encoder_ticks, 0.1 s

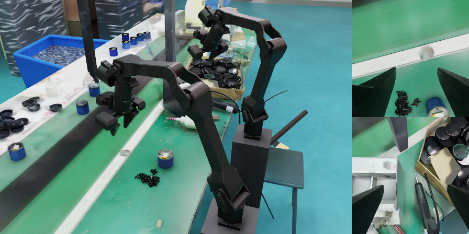R joints -35 78 78 -61 -1 -1, 267 -415 219, 40 -27 -87, -56 -83 0, 86. L joints -20 117 107 -68 -2 -6, 416 85 132, 22 -4 -98, -24 -97 -2, 56. Camera -70 880 705, 29 -81 -50, -94 -33 -1
1648,2936,2937,1352,2040,2037,86,1819,3374,3269,1270,2023,1981,56

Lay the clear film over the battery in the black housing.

1556,3031,2973,1344,2040,2032,86,1797,3515,3405,1196,2037,1979,56
